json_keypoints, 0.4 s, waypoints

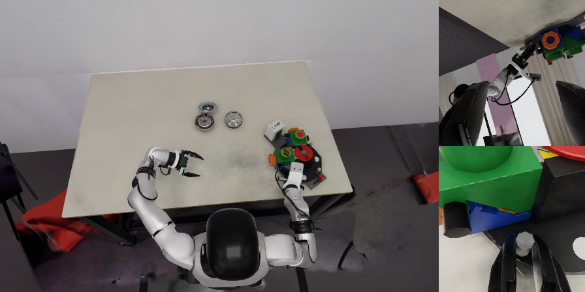R 329 -287 38, 84 -20 -50, -23 -97 0, 15. L 322 89 156, -6 -84 -54, 92 -26 30, 59. Camera -100 35 1049, 49 -3 -87, -5 -100 0
{"right": {"points": [228.5, -262.6, 98.2, 333.3, -269.7, 37.6, 325.2, -303.7, 37.6]}, "left": {"points": [328.8, 189.7, 220.6, 358.0, 78.7, 167.6, 285.2, 99.3, 143.8]}}

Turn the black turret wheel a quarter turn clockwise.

{"right": {"points": [253.5, -229.6, 98.8, 355.9, -253.1, 38.9, 344.6, -281.9, 38.8]}, "left": {"points": [328.9, 189.5, 220.8, 358.3, 78.5, 167.7, 284.8, 99.3, 143.8]}}
